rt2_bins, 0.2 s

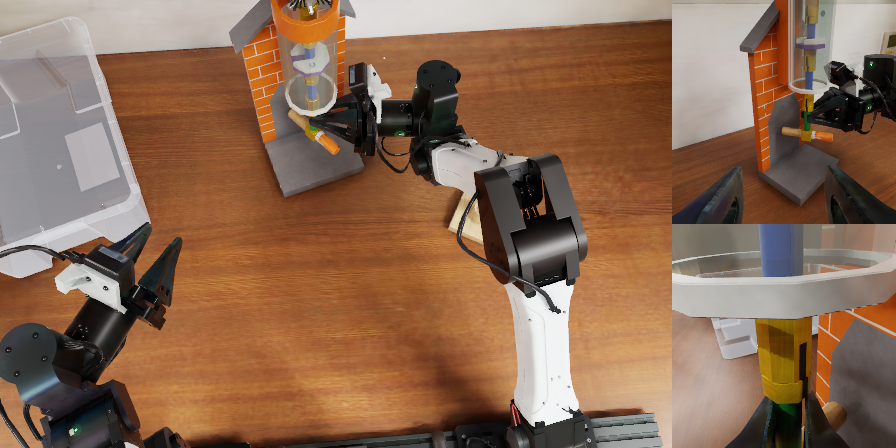R 495 19 152, 9 100 -2, 100 -9 -2, 13. L 264 218 270, 86 -51 -3, -51 -86 0, 40. Camera 23 29 893, 37 -3 -93, -8 -100 0

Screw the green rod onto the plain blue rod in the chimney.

0 128 128 128 128 127 128 255 128 128 128 128 128 128 154
